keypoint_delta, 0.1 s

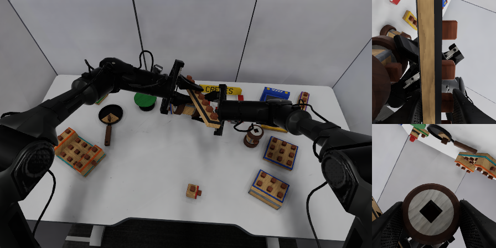R 34 519 405, -92 29 28, -12 47 -87, 51. L 27 448 402, 92 39 8, 32 -85 42, 27. Camera 695, 0 83 56, 100 0 0

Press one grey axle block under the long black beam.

R502501500495519466504480537 L504495480492519488510474511
